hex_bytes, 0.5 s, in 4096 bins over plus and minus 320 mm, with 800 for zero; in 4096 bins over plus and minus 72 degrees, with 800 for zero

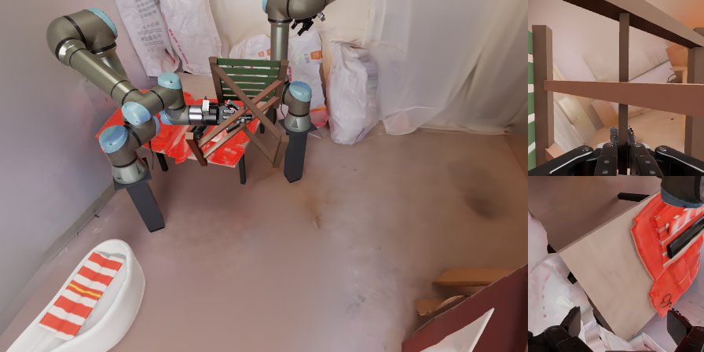R 177 595 1750, -66 74 -14, -51 -58 -64, 87. L -63 612 907, 100 5 0, -3 50 -86, 9. Camera 1372, 0 72 70, 100 1 0

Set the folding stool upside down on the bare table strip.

8008008008008008000017F579F7C88217F37CEFFF
